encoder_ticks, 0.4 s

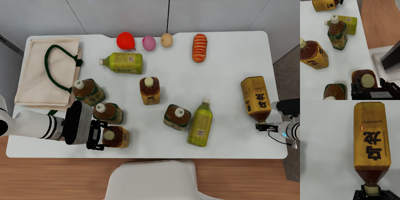R joints 3 60 53 90 69 -43 -173, 251 -433 39, 20 2 -98, 9 -100 0, 29. L joints -16 -72 96 120 -93 -91 47, 201 164 208, -5 -46 -89, -99 10 1, 53. Camera 155 -6 848, 25 4 -97, -1 -100 -4
2080,2728,2654,3070,2837,1555,79,29,1862,1228,3138,3411,990,1016,2579,53

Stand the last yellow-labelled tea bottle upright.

2134,2596,2725,3151,2958,1456,103,1,1721,1286,3114,3296,976,976,2575,54
